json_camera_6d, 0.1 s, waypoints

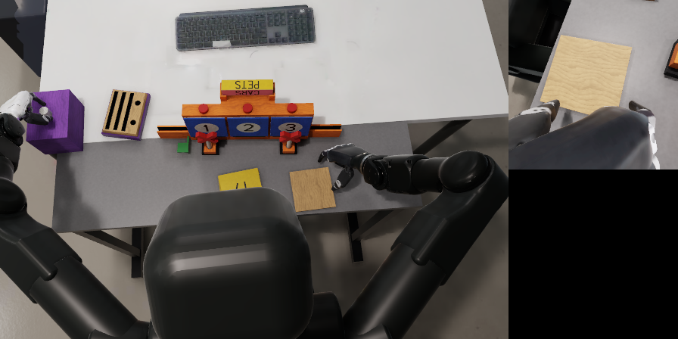R 192 12 1156, -41 55 73, -37 -83 41, 77, tips -22 72 170, -24 160 175, -27 102 120, -46 104 116, -64 103 111. L -539 -151 1136, 34 7 94, -55 -79 26, 39, tips -6 87 166, -5 145 176, 7 100 122, 26 105 118, 44 108 116. Camera 1146, -2 -31 -95
{"right": {"position": [0.192, 0.012, 1.156], "rotation": [-0.832, 0.099, -0.546, -0.370, -0.832, 0.413], "gripper": 0.077, "thumb": [-0.022, 0.072, 0.170], "index": [-0.024, 0.160, 0.175], "middle": [-0.027, 0.102, 0.120], "ring": [-0.046, 0.104, 0.116], "little": [-0.064, 0.103, 0.111]}, "left": {"position": [-0.539, -0.151, 1.136], "rotation": [-0.764, 0.603, 0.229, -0.548, -0.794, 0.261], "gripper": 0.039, "thumb": [-0.006, 0.087, 0.166], "index": [-0.005, 0.145, 0.176], "middle": [0.007, 0.100, 0.122], "ring": [0.026, 0.105, 0.118], "little": [0.044, 0.108, 0.116]}}

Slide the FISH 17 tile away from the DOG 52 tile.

{"right": {"position": [0.192, 0.012, 1.156], "rotation": [-0.832, 0.095, -0.547, -0.367, -0.833, 0.414], "gripper": 0.075, "thumb": [-0.022, 0.072, 0.170], "index": [-0.024, 0.160, 0.175], "middle": [-0.027, 0.102, 0.120], "ring": [-0.046, 0.104, 0.116], "little": [-0.064, 0.103, 0.111]}, "left": {"position": [-0.536, -0.156, 1.109], "rotation": [-0.766, 0.600, 0.233, -0.545, -0.797, 0.262], "gripper": 0.046, "thumb": [-0.006, 0.088, 0.166], "index": [-0.005, 0.145, 0.176], "middle": [0.007, 0.100, 0.122], "ring": [0.026, 0.105, 0.118], "little": [0.044, 0.108, 0.116]}}
